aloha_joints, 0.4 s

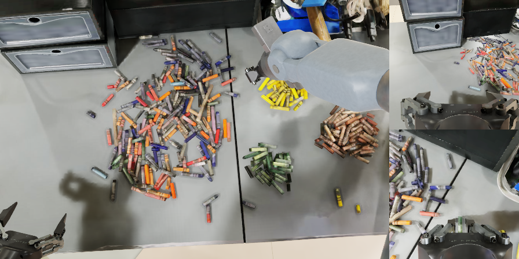R joints 42 68 -117 76 128 -24 5, 610 -155 12, 29 15 -95, 47 -88 0, 18. L joints 110 -79 -73 -136 -15 35 46, 299 317 133, 77 -25 -58, -30 -96 2, 103. Camera 125 20 1190, 29 -2 -96, -7 -100 0
[1.914, -1.386, -1.276, -2.377, -0.259, 0.606, 0.795, 1.00, 0.736, 1.186, -2.049, 1.322, 2.234, -0.421, 0.087, 0.18]

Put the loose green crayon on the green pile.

[1.914, -1.386, -1.276, -2.377, -0.259, 0.606, 0.795, 1.00, 0.737, 1.185, -2.051, 1.325, 2.234, -0.419, 0.087, 0.00]
